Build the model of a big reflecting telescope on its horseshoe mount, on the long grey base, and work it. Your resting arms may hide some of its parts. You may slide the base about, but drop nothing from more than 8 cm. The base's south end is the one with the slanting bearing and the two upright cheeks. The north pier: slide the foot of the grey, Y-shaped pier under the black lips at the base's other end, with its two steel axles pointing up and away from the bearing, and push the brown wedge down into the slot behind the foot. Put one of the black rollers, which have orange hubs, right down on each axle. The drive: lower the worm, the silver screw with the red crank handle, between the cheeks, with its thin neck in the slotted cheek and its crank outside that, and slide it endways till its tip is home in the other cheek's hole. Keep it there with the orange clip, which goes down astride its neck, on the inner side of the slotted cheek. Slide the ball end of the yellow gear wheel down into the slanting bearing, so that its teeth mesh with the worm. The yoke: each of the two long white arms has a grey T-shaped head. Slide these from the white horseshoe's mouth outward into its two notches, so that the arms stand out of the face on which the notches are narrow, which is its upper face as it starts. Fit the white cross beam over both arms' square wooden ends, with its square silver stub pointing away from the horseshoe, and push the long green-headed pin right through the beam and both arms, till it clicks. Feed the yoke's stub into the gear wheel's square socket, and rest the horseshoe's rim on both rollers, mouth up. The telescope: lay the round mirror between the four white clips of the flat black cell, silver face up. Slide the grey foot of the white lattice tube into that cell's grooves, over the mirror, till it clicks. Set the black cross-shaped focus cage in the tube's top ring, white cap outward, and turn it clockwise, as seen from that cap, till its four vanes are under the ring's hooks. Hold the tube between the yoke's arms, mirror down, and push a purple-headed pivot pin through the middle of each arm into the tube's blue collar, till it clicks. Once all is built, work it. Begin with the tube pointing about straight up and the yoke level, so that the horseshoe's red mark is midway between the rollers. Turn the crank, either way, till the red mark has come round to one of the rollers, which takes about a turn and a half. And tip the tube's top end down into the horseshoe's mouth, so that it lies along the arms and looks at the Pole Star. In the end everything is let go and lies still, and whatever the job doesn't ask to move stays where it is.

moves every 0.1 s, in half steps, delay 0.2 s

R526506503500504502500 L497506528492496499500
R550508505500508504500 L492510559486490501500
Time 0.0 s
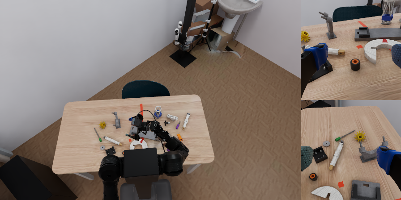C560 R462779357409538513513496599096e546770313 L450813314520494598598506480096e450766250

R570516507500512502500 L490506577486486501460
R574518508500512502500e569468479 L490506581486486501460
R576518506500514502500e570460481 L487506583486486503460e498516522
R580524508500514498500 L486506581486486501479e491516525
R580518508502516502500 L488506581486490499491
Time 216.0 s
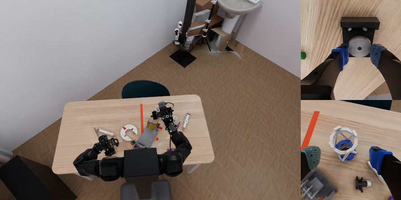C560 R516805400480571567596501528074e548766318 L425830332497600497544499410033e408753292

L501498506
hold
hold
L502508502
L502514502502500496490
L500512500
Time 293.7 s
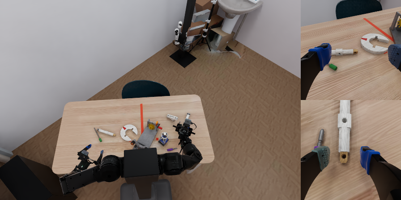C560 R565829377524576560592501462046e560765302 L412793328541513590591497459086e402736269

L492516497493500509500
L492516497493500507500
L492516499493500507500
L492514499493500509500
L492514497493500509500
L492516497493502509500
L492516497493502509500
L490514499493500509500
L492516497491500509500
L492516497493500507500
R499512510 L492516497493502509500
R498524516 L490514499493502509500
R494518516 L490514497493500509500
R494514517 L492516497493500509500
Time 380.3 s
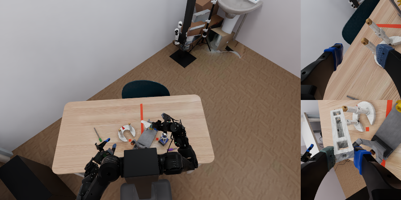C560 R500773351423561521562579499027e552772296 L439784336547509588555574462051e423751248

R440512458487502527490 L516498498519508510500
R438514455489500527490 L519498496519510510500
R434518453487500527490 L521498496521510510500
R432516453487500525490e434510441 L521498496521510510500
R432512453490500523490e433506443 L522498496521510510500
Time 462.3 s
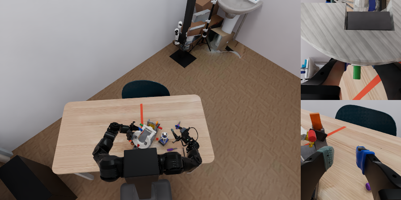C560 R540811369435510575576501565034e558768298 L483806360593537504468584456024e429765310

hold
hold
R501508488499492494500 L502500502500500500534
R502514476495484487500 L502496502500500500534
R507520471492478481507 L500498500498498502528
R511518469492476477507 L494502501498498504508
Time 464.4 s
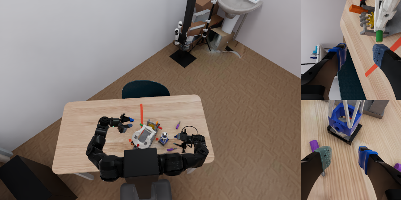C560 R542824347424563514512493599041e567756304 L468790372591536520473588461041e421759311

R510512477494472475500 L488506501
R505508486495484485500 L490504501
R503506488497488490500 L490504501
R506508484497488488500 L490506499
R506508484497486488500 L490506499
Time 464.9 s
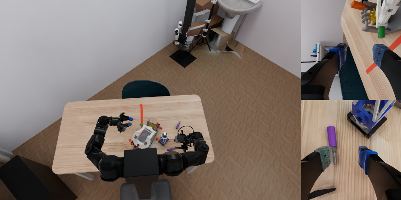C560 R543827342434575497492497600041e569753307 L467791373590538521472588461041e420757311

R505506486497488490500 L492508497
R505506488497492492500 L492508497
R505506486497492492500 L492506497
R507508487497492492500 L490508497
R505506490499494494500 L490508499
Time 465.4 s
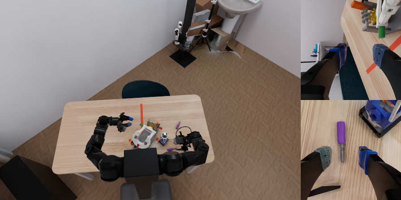C560 R543829338441580488482501598041e569753307 L467790373590538521472588461041e420757311

R502502496 L490508499
L490506497
L490508497
R504500500 L490508499
L490508499
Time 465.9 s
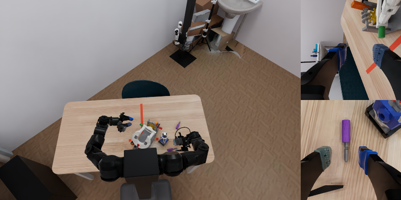C560 R544829337443581486480502598041e569753307 L467791373590538521472588461041e420757311

L492506497
L490506497
L490508499
L490508499
L492506497
L492506497
L490508499
L490508499
R492514497 L490508497
R484524496 L490506497
R484520496 L492506497
R481518492 L490508499
R484518494 L490508499
R483520492 L490508497
R486514495 L492506497
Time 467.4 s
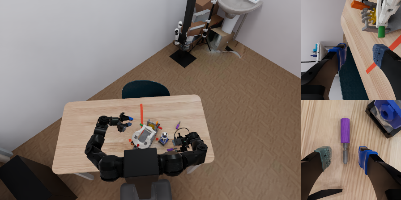C560 R542833337444582487480502598041e567755308 L467791373590538521472588461041e420757311

R486514495 L492506497
R488514495 L490508499
R485516492 L490508499
R487514493 L490508499
R490508495 L490506497
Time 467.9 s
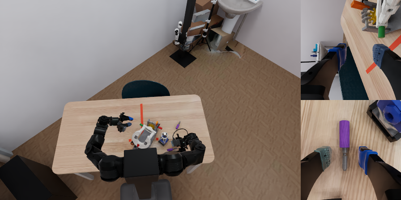C560 R540836337444582487480502598041e566757308 L467791373590538521472588461041e420757311

R492504497 L490506497
R494502497500498502460 L492506497
R496502496500498502460 L490508499
R496502498500498502474 L490508499
R496502498500500502487 L490508497
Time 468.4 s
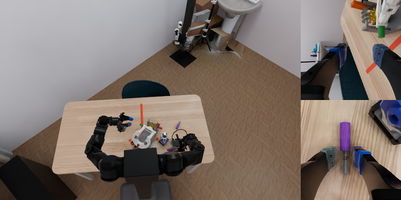C560 R540837336444582486479502598014e565758308 L467791373590538521472588461041e420757311

R496502498500500500487 L492506497
R494502497500500500487 L490506497
R496502500 L490508499
L490508499
L490508497
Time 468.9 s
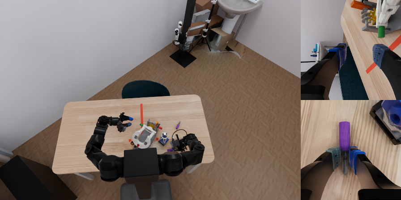C560 R540837336444582486479502598014e566757308 L467791373590538521472588461041e420757311

R496500500 L492506497
R496500498 L492506497
R496502498 L490508499
L490508499
L490508499
R496500498 L490506497
R496500498 L490506497
L492506497
L490508499
L490508499
L490506497
R502482500 L492506497
R504462504502502502490 L490508499
R523440532512512503490 L490508499
R545430555518522500490 L492506497
R545426571522528500490 L492506497
R534424576524530500490 L490508499
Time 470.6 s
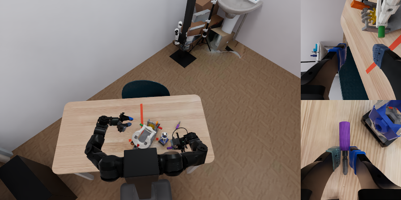C560 R541828341441581495486496599014e569753306 L467791373590538521472588461041e420757311

R518430578522532500490 L490508499
R506434577520532500490e516466498 L492506497
R490440577518532502490e510474505 L492506497
R481440583518532500490 L490508497
R472444580514530501490 L490508499
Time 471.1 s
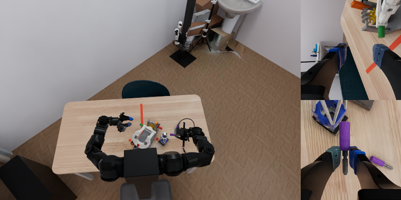C560 R544813359444579525514480597014e574746304 L467791373590538521472588461041e420757311

R463454569510528505490 L490508499
R466464555508522505490 L492506497
R453468551503520506490 L492506497
R448470555499524506490 L492506499
R447470549501520508490e485506533 L490508499
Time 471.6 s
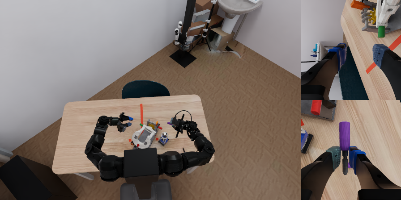C560 R539805374453578542538475589014e573746307 L467791373590538521472588461041e420757311

R436472540495518510490e482506534 L490508499
R432476533487520507490 L492506497
R433474529493514509490 L492506497
R428480513489508511490 L490506497
R426488500481508512490 L490508499
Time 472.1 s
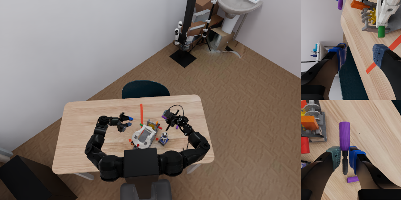C560 R525800382458579545555484582014e568749313 L467791373590538521472588461041e420757311

R428486499483506512490 L490508499
R426486492481502512490 L490506497
R425486486477500512490 L492506497
R433486487483498512490 L490508499
R433488485481496512490 L490508499
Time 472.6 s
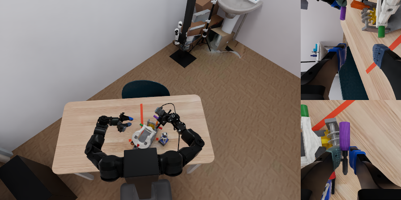C560 R510800379454583530561505579014e562753319 L467791373590538521472588461041e420757311

R430490481474496513490 L492506497
R441490488483496512490 L492506497
R445490490483494512490 L490508497
R449492487479496512490 L490508499
R451492491483496510490 L490508499
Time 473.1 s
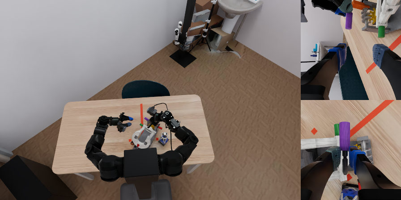C560 R496799374445583514557525578014e555756324 L467791373590538521472588461041e420757311

R455492491485494511490 L492506497
R464494494485496509490 L492506497
R470494497489496509490 L492506499
R474492497491498507490e472516503 L490508499
R480494498491498505490e472520499 L490508499
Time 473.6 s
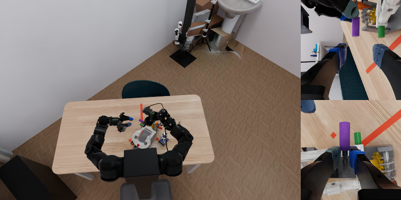C560 R487798371439579500552541575014e549757327 L467791373590538521472588461041e420757311

R482496500495500506490 L490506497
R484500498496500504490 L492506497
R484498498493498505490 L492506497
R484498498493498505490 L490508499
R486496501493500505490e478512498 L490508499
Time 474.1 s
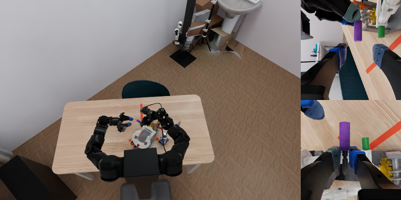C560 R483798370436577494550547573014e544760328 L467791373590538521472588461041e420757311

R490494503e482512498 L490506499
R492496501 L492506497
L492506497
L490508499
L490508499
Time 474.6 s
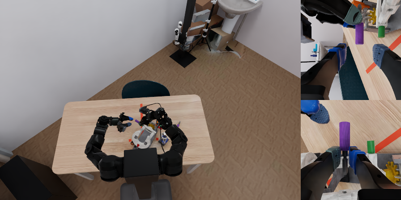C560 R481797370435575491548550571014e541761328 L467791373590538521472588461041e420757311

L492506497
L492506497
L492508497
L490508497
L490508499
L492506499
L494504499
L494504499
L494504499
L494504499
L494504499
L494504499
L494504499
L494504499
L494502499
L496502500
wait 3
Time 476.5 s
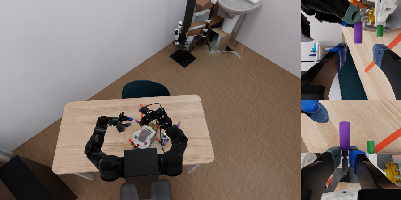C560 R481797370435575491548550572014e541761328 L467791373590539521471587460041e420757312

L516508506
L527514509498502498500
L527510509
L527508509
L525506509
L525508507
L519506506
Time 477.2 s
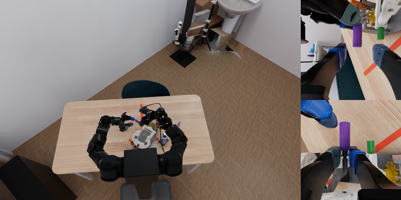C560 R481797370435575491548550572014e541761328 L471794374590539520472586458041e423758314

L518504504
L516504504
L518506504
L518506504
L514504503
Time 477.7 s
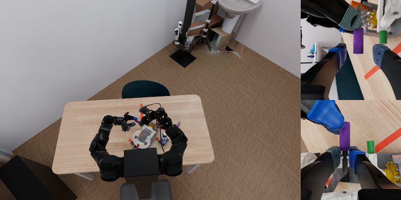C560 R481797370435575491548550572014e541761328 L475795375590539520472586458041e425759315

L508500503
L504500502
L504500502500502500460
L504500500500502500460
L504498500502500500473
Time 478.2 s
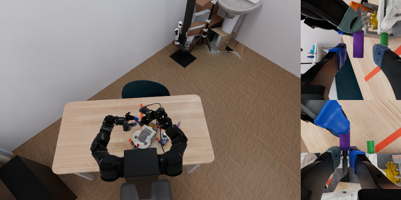C560 R481797370435575491548550572014e541761328 L476796376590539520472586458027e426759316

L502500500500500500486
L502502500500500500486
L502500500500500500486
hold
hold
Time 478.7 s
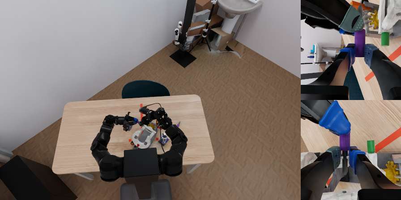C560 R481797370435575491548550572014e541761327 L476796376590539519472587459015e427759316

hold
hold
R500500500502500500514
R500500500502500500514
R500500500500500500511
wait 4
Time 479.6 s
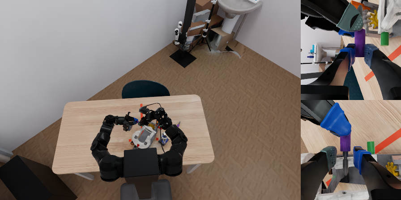C560 R481797370434575492548550572026e542761327 L476796376590539519471586459015e427759316

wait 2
R512488501
R524474502
R529466507
R529466509
R517480506e502504496
R508492505e494508495
hold
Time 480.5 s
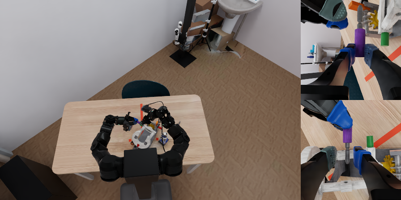C560 R486791371435576492549550572026e544760327 L476796376590539519471586459015e427759316

R496502496
R498502498
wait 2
R522496486508500501500 L482506502500496504490
R545490472516500502500 L463512506501492508490
R568494465518506498540 L449522503501492510490
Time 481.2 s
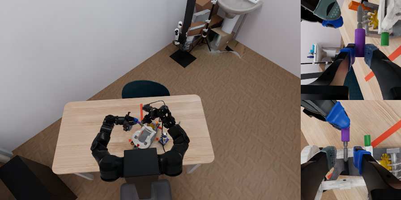C560 R487791370434575493548549573026e547761325 L476796376590539519471586459015e426759316

R578500462515510495540 L444528500499494510490
R576502462513510493534e561502430 L444532496497496512490
R578502464513510489515e555494433 L457526492499498510490
R574498463513510487505 L469520489499498506490
R574498463514508483500 L475518487497500506490
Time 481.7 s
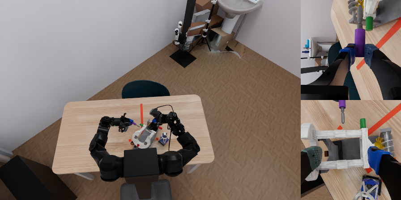C560 R502788363436576508552537577073e560760312 L466802376586546523466584457015e424758315

R576502464514508479500 L483514488
R578508462514508477500 L490508495
R572512463510506477500 L494504497
R560528464506504479500 L496502498
R545536468506504481500 L496502498
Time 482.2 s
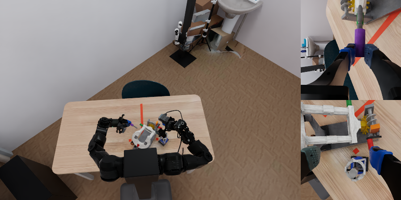C560 R518787355447582523561518577074e572752299 L463803375585548523465583457015e424758314

R535538469504502484500 L496502498
R527530475501502488500e510476479 L496502498
R522524480501502490500e508482485 L496502498
R514520483501500494500 L496502498
R510518485499500494500 L496502498
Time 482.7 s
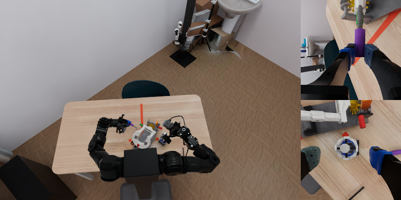C560 R526793351457586529565506576074e577743293 L463803375585548523465583457015e423758314

R509516491 L496502498
R505514492502500496500 L496502498
R507514493
R507516491500500496500
R507510495
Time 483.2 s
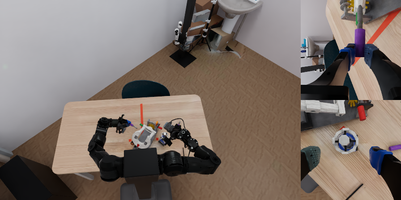C560 R528796349460587530565503576074e577742291 L462803375585548523464583457015e423758314

R502504498
hold
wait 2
R493518505
R487534509
R483526506
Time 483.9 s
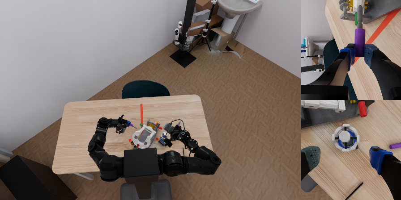C560 R529798348462587531564501577074e577743291 L462804374584548523464583457015e423758314

R483518510502500504500
R487520511
R487524509
R489516507
R491514505
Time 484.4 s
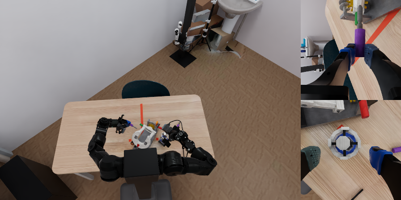C560 R526805350462587531564501577074e574750291 L462804374584548523464583457015e423758314

R491512505
R491514505
R491514505
R493512505
R496506504
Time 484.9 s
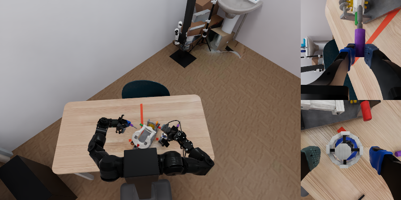C560 R524808351462587531564501577074e572754292 L462804374584548523464583457015e423758314

hold
R498500500500498500460
R498500500500498500460
R500500500500500500460
R500500502500500500460
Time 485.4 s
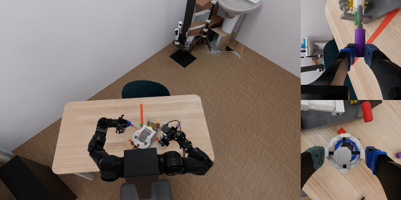C560 R524809352461587530564501577048e571755292 L462804374584548523464583457015e423758314

R500500500500500500460
R500500500500500500460
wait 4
R500480500
R500460500
R496436502
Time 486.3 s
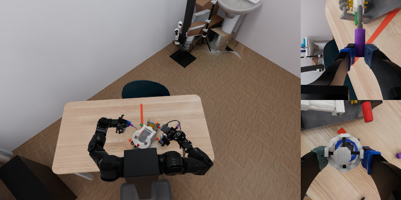C560 R524809351461587529564502577048e571754292 L462804374584548523464583457015e423758314

R496422504504496500490
R487400507506490499490
R483384510506488497490
R469376523510486499490
R460378536514486501490
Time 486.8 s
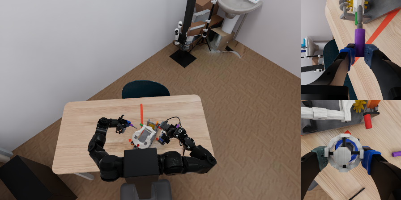C560 R521790350461588525560504580048e573751296 L462804374584548523464583457015e423758314

R445412549515488508490
R432442555517490514490
R435466550511494515490
R452474533507496511490
R461478524505498509490e482498534
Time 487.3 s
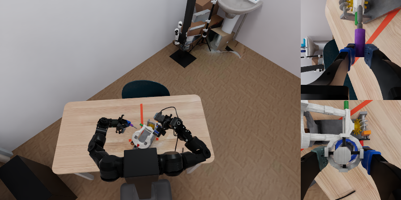C560 R511774359456585528553500585048e568754308 L462804374584548523464583457015e423758314

R468482523503500508490e489492529
R471482523503500506490
R476482520503500506490
R478486514503500506490
R485496507
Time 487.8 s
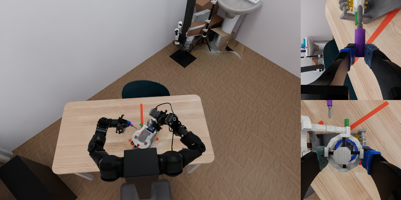C560 R504771364452583529553501585048e563755315 L462804374584548523464583457015e423758314

R490504499
R490508495e508492497
R491512493e508492497
R495512493
hold
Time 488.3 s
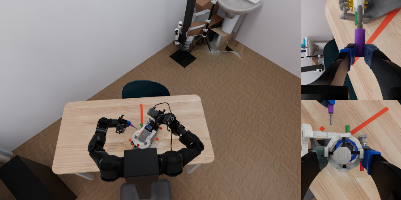C560 R501773363450582529553502585048e562756316 L462804374584548523464583457015e423758314

hold
hold
hold
hold
hold
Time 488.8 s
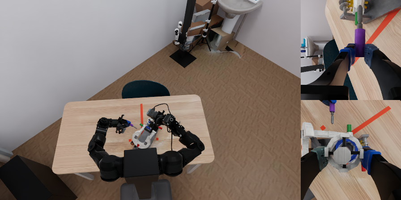C560 R500773363450582529553502585048e563755316 L462804374584548523464583457015e423758314

R496508496
R493516491
R491524485498498502490
R489526485
R491526485
R489524485498498502490
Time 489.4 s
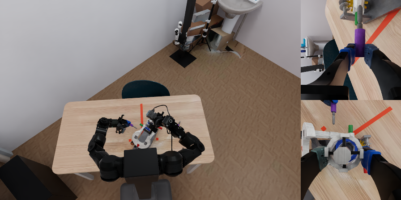C560 R499776362449581530553502585048e563756314 L462804374584548523464583457015e423758314

R488526483
R486530482
R484532482
R484532480
R484526482
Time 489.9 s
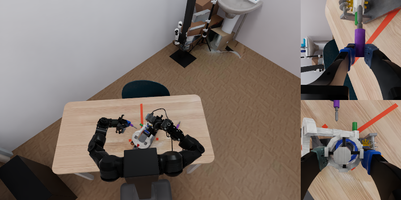C560 R497783359450581530553502585048e563758312 L462804374584548523464583457015e423758314

R486522484
R487520485
R490524483492500499490
R490528481490500499490
R492530479490498497490
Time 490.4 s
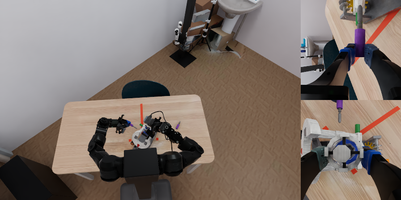C560 R494784358448579533553499585048e562760310 L462804374584548523464583457015e423758314

R492536477488498497490
R493540473488498497490
R495542471486498495490
R499542472485498492490
R503540472483498492490
